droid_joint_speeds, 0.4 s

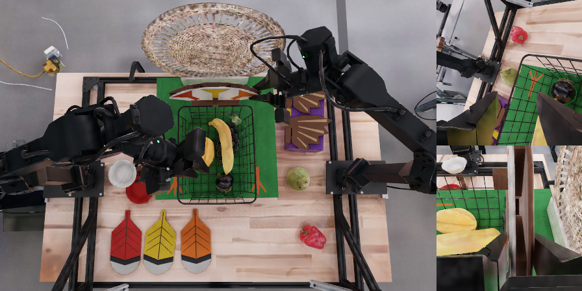R joints -45 88 85 -42 -36 -30, 215 -99 302, -1 82 -57, 100 1 1, 15. L joints 15 98 120 -68 31 83, 15 35 386, -35 -70 -63, -29 71 -64, 30. Camera -2 -3 920, 13 -1 -99, 0 -100 1

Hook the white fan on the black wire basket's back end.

[0.00, 0.00, 0.00, 0.00, 0.00, 0.00, 1.00, 0.07, -0.10, -0.21, 0.21, 0.25, -0.14, 0.61]
